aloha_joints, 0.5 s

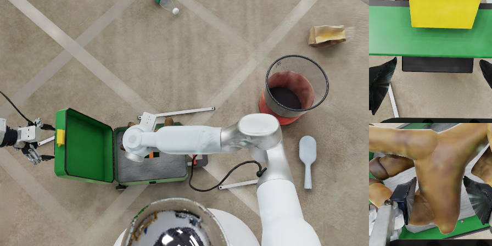R joints 4 84 -69 80 144 16 71, 432 99 175, 23 1 -97, -38 -92 -10, 54. L joints -46 -20 109 -72 -50 -23 67, 418 383 329, 0 -62 -78, -100 0 0, 92. Camera 99 -10 1425, 30 -3 -95, -10 -99 0
[-0.808, -0.348, 1.896, -1.253, -0.878, -0.394, 1.167, 1.00, 0.066, 1.474, -1.202, 1.394, 2.522, 0.286, 1.246, 0.58]

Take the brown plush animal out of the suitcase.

[-0.808, -0.348, 1.896, -1.253, -0.878, -0.394, 1.167, 1.00, 0.067, 1.164, -1.260, 1.736, 2.468, 0.334, 1.220, 0.21]
